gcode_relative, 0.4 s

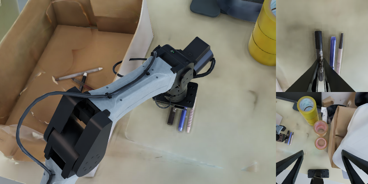R 274 -352 310, 50 1 -87, 0 -100 -1, 98. L 352 8 16, 10 0 -100, -22 -98 -2, 14. Camera 0 -1 855, 41 12 -90, 5 -99 -11

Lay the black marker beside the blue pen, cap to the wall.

T1 G91 G1 X0.0 Y0.0 Z0.0 A0.0 B0.0 C0.0 S98.2
T2 G91 G1 X-0.2 Y0.5 Z0.0 A0.0 B0.0 C0.0 S0.0
